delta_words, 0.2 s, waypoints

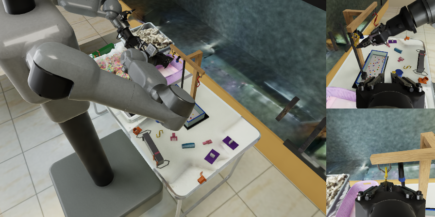R 48 759 955, 56 50 66, 67 20 -72, 4. L -103 759 958, 56 65 -52, -68 0 -73, 18. Camera 1059, 0 77 63, 100 0 0

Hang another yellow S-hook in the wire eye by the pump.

R left 2 down 8 tipaway 0 close 4 L right 0 open 1
